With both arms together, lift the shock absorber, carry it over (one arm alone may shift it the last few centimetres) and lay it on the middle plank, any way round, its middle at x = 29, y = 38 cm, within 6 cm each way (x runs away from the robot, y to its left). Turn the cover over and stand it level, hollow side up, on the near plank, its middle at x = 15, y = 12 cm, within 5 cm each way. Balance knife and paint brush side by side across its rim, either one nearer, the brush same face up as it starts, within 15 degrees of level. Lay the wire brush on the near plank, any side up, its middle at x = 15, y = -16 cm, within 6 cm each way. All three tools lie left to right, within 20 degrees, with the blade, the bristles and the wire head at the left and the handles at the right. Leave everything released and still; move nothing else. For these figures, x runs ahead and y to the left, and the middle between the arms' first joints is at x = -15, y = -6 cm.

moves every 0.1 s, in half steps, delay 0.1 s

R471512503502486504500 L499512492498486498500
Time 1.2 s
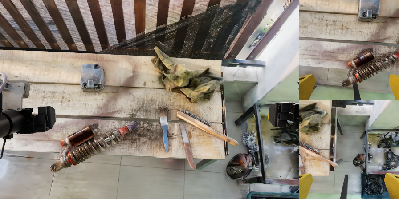C567 R596653303503587549600499497094 L415653301498588547600500503094

R443524505505470507500 L498522486496472496500
R447518504505472507500 L497516488498474496500
R434512498509466511500 L496508483502466496500
R423510501513462512500 L496510481502460496500
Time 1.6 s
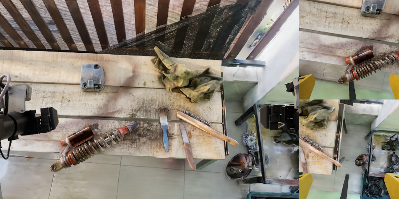C567 R590658305495587549600501508094 L415658299496590543599497515094

R434508498511468511500 L498506484502468496500
R432512498509464511495 L496508485502464496500
R423514501511460513495 L494514483502460496500
R436508499509466511500 L496510485502466498500
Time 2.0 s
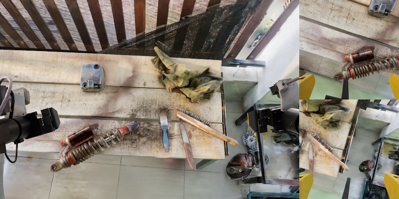C567 R582661306484585550597504524091 L415661297492591540596495529094

R430510496509464513500 L494510483502462496494
R424512499511460513500 L494512483502458496494
R434510496509466511500 L494508485502468498500
R430512496509464513500 L494510485502464498500
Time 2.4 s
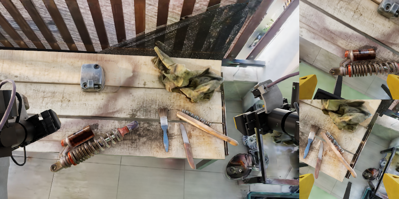C567 R572665307471583548591508541090 L415665294488593536589494546089

R424514499511460513500 L494514483502460496500
R436510495509466511500 L496510485504466498500
R432512494507464513494 L494510485504464498500
R424516499508460515494 L494514483502458498500
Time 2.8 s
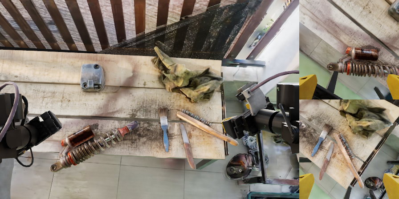C567 R561669308459579545581510557087 L415669291484594531579493561089

R436514497505466513500 L493508487502466498500
R430522494503462512500 L494512485502464498495
R422524499505458513500 L492516481500460496495
R436520497503466512500 L494512483500468498500
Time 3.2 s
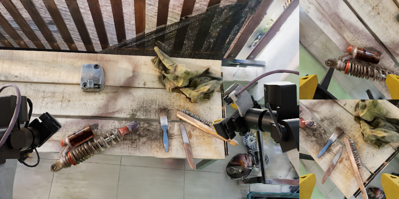C567 R553671309449576540571510570084 L414672289482595527568492573085

R432524494503464512500 L494512483500464498500
R424524497504460515500 L494518479500460498500
R436518495503466512500 L496514481500468498500
R434524492501462512495 L494514479500464498500
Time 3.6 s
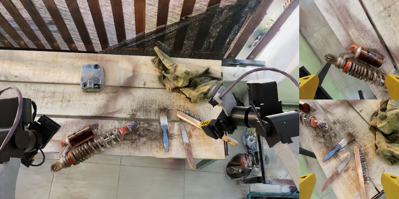C567 R542676310439572532557511582084 L414676287481596521554492584084

R426522495504458515495 L495516477500460498500
R436516493505464513500 L494512481500468500500
R432518492505462513500 L494514481500464498494
R424516495506458515500 L494518479498460498494
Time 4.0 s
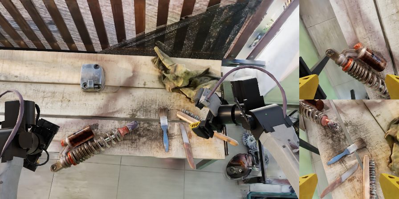C567 R532681311431569521540512591080 L414679284480597516538493592081

R436514495505466513500 L496514481498468498500
R434510498506464515500 L494516479498464498500
R425500503512458519500 L492520479498460498500
R435496503508464517500 L494516481498466500500
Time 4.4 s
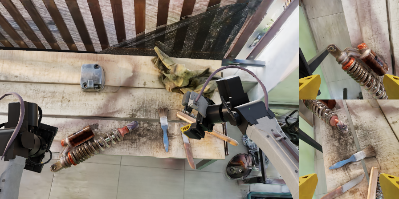C567 R524686310427567510525513596080 L414682282481597511524494597079

R429500502510462517494 L494516481498464498500
R421494505512458519494 L492520479498458498500
R433490504512466518500 L492518481498466498500
R431498502510462517500 L492518481498462498494
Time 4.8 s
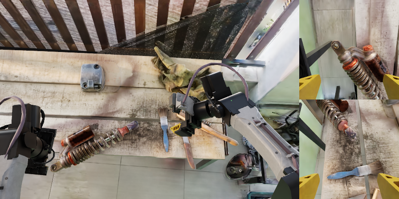C567 R514691311423564498506511599075 L414686279481598505507496600079

R425500503510458519500 L492522479496458496494
R435496503510466517500 L494518483498466496500
R432506496508464517500 L496522483498464496500
R426504499510460519500 L498526484497462494500
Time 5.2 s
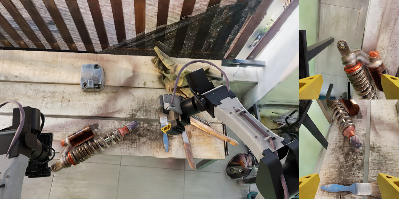C567 R504695312422560485487508599075 L413690276482598499488498599073

R435500503508468517500 L499522488499468494500
R438514497506470517495 L499530492501470494500
R440516499506474517495 L501536492501472494500
R439516501504476517500 L501536488498474496500
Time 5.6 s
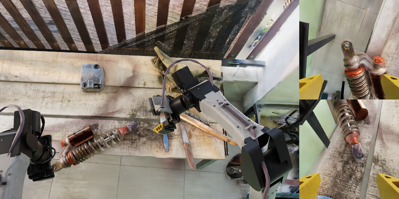C567 R496699313422558476474505596072 L413694274485599496475500597073

R448522496503482512500 L501536492500480496500
R458518495501488510500 L498534498500486498500
R462512498501492510500 L498532498500490498500
R466508500501494510500 L500528498500494498500
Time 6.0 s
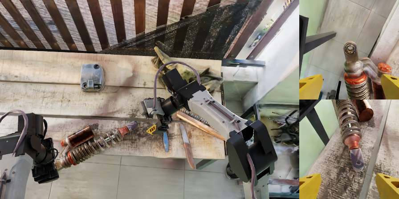C567 R490705312423556471466503594071 L413700273486599494467501594073

R470504499499494508500 L500524498
R472502499497496508500 L500520498
R474502499497496508500 L500516500
R474502499497496508500 L498516500500494498500
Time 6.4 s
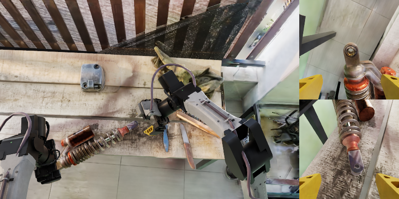C567 R487708312423556470464501593071 L413704273487599493466502594073

R474502497497498506500 L498518500500494498500
R474500499497498508500 L500516500
R478496497495498506500 L500510498
R484496496494498503500 L500504500
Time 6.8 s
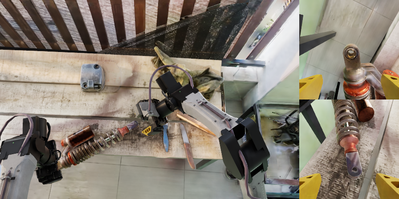C567 R486709313422555470464499593071 L413706273487599493465502594073

R486494496493498505500
R486490496495498506500
R486490496495498506500
R486490496495498506500
R486490496495498506500
R486490496495498506500
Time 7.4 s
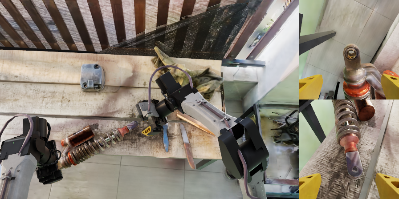C567 R485710313422555470464500593071 L413707273487599493464502593073

R486492496496498504500
R490494497
R496496498
hold
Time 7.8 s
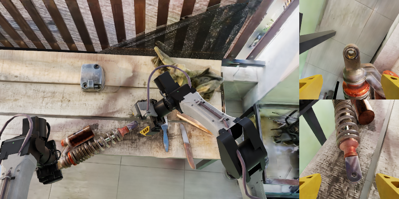C567 R484709312422554469463500593071 L413707273488599493463502593073

hold
hold
R486516500 L496516500500500500494
R472532499 L492530499500500500494
R464548496498500500495 L493542495
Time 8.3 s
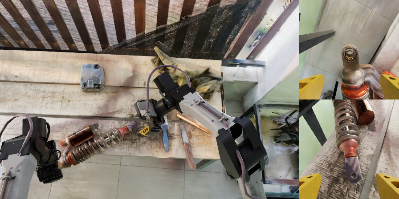C567 R482711313421553469463500593071 L412709274487599494462501592068

R465552492498502500495 L493544493
R478536495 L497528494
R489536493496502496500 L499528494496506500500
R495542489495502493500 L498528498
